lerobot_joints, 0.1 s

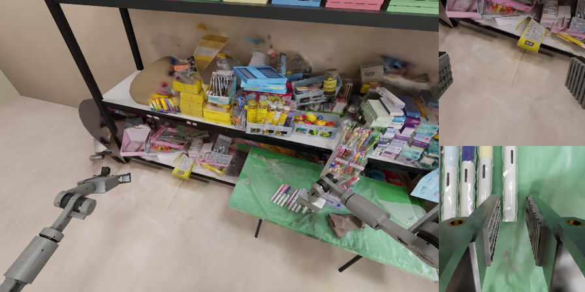R joints -72 86 75 -60 5 59 68, 552 -400 51, 30 -23 -93, -62 -78 0, 21. L joints 74 103 -95 -80 8 43 -19, 613 443 230, 75 0 -66, 1 -100 2, 81. Torso joints 103. Base. Camera 60 0 957, 71 1 -71, 0 -100 -1
{"right_j1.pos": -71.8, "right_j2.pos": 85.7, "right_j3.pos": 74.6, "right_j4.pos": -59.9, "right_j5.pos": 5.4, "right_j6.pos": 59.3, "right_j7.pos": 67.9, "right_grip.pos": 26, "left_j1.pos": 74.1, "left_j2.pos": 103.2, "left_j3.pos": -95.0, "left_j4.pos": -79.6, "left_j5.pos": 8.4, "left_j6.pos": 43.1, "left_j7.pos": -18.7, "left_grip.pos": 100, "t1.pos": 103.0, "forward.pos": 0.0, "left.pos": 0.0, "turn_left.pos": 0.0}

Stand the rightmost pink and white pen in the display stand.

{"right_j1.pos": -71.0, "right_j2.pos": 86.4, "right_j3.pos": 74.6, "right_j4.pos": -57.2, "right_j5.pos": 5.2, "right_j6.pos": 57.2, "right_j7.pos": 67.5, "right_grip.pos": 28, "left_j1.pos": 74.1, "left_j2.pos": 103.2, "left_j3.pos": -95.0, "left_j4.pos": -79.6, "left_j5.pos": 8.4, "left_j6.pos": 43.1, "left_j7.pos": -18.7, "left_grip.pos": 100, "t1.pos": 103.0, "forward.pos": -0.1, "left.pos": 0.0, "turn_left.pos": 0.0}
